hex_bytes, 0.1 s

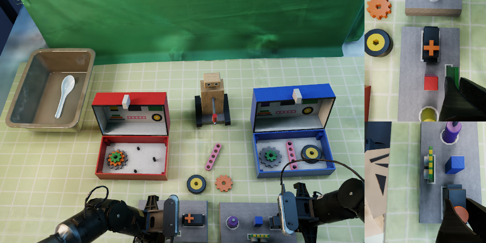R 182 798 160, -46 89 1, 2 0 100, 24. L -104 797 137, 42 91 -1, -3 0 -100, 16. Camera 851, -7 87 49, 100 8 0

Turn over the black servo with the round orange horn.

7F9801813800800800FFF800800800800800800DA5
